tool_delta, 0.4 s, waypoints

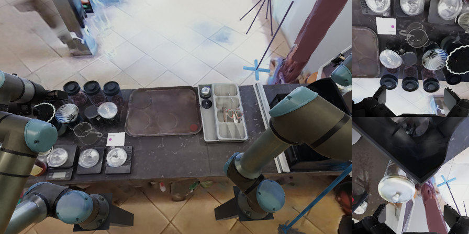R 820 722 677, 39 84 38, -73 2 69, 88. L -472 644 451, -3 89 46, -100 0 -8, 88. Camera 1059, 0 87 50, 100 0 0

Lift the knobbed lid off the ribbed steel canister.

R472459569508495516500
